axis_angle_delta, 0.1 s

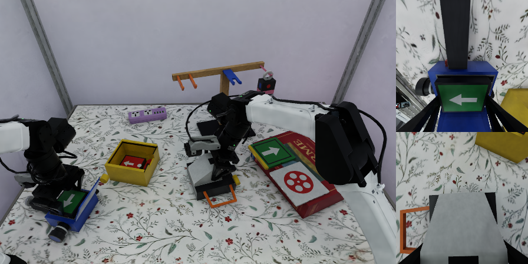R 343 -25 61, -14 42 -90, 96 28 -1, 70. L 230 366 62, -1 -2 -100, 98 -22 -1, 74. Camera -166 0 647, 76 2 -65, 1 -100 -1

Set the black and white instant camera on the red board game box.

right position: 0.0 0.0 0.0; gripper: 5.6
left rotation: 0.55 0.07 -0.83 0.2; gripper: 6.3
